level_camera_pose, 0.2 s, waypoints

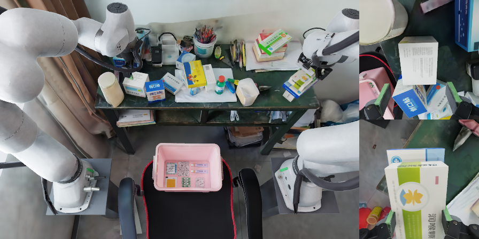R 572 938 685, 0 100 -1, -64 0 77, 70. L -212 927 705, -1 100 -1, 24 1 97, 90. Camera 1083, 0 90 44, 100 1 0
R643734421500600499436500577070 L447732426499600499524501597090

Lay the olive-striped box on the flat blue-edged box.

R643736421500600499436500577030 L447732426499600499524501597091
